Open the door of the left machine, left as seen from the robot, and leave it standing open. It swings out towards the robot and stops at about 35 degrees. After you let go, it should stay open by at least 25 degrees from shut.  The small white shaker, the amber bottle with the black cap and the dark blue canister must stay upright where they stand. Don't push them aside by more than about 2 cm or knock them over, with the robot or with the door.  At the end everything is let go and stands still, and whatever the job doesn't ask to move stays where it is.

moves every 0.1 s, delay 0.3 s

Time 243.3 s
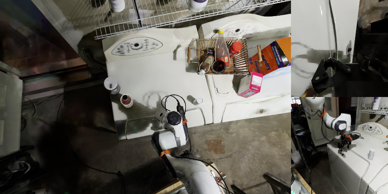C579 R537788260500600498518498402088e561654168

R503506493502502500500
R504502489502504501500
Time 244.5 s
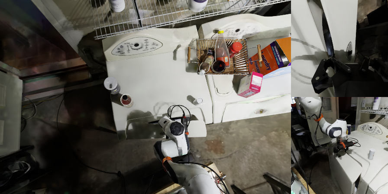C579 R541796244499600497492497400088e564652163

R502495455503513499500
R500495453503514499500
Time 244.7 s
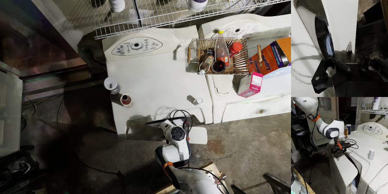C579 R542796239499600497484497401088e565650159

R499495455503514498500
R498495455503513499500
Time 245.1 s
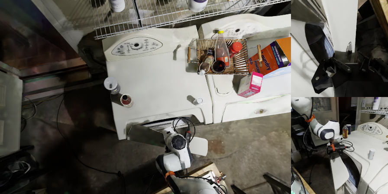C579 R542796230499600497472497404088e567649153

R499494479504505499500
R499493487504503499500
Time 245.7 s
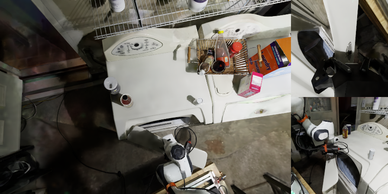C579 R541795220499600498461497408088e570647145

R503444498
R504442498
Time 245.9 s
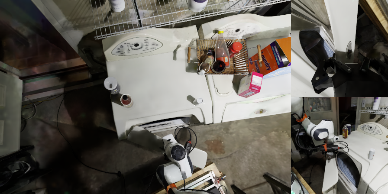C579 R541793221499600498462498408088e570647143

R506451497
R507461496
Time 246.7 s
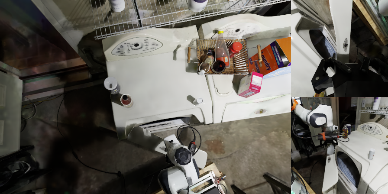C579 R540770221498600499463498407088e578647125

R506500497
R504500497
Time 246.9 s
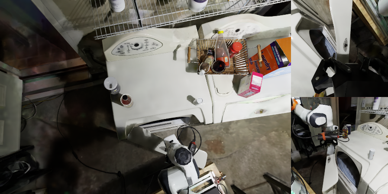C579 R540770221498600499464498407088e578647124

R502500497
R500500497
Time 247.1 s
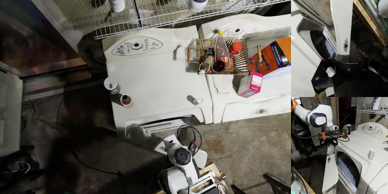C579 R541771221500600499464499407088e579647124

R499500497
R498500498
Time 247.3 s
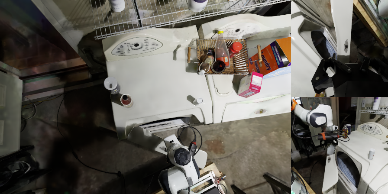C579 R542770221501600500463500407088e579647124

hold
hold
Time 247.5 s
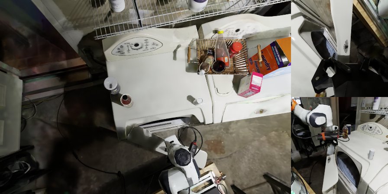C579 R542770220501600500463500407088e579647124

hold
hold
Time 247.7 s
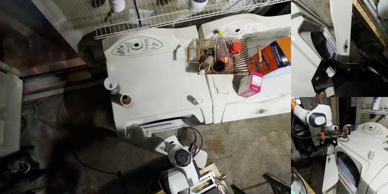C579 R542770220500600500463500407088e579647123

hold
hold
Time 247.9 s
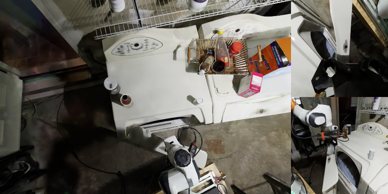C579 R542770220500600500463500407088e580647123

hold
hold
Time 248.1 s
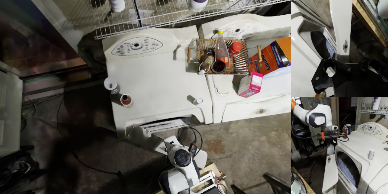C579 R542770220500600500463500407088e580647123

hold
hold
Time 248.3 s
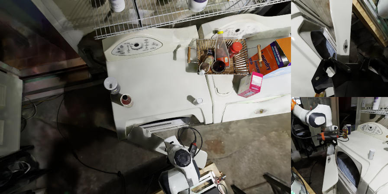C579 R542770220500600500463500407088e580647123

hold
hold
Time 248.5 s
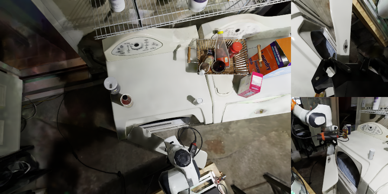C579 R542770220500600500463500407088e580647123

hold
hold
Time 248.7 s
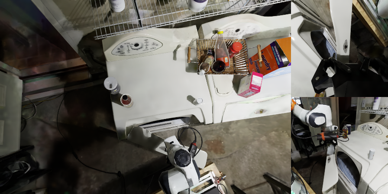C579 R542770220500600500463500407088e580647123

done
